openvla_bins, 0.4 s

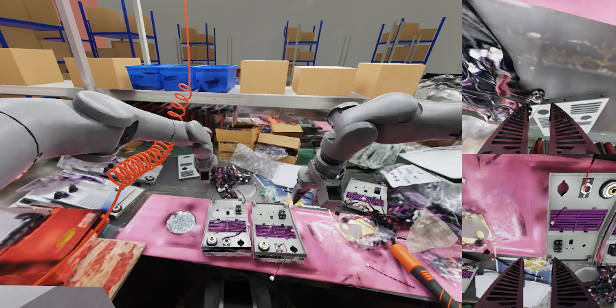R 248 161 635, 1 64 77, -100 -3 4, 53. L -117 97 934, -6 41 91, -100 3 -7, 40. Base. Camera 557, 0 -89 -46

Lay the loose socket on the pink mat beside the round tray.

128 128 128 128 128 128 114 129 145 133 127 128 129 89 128 128 128
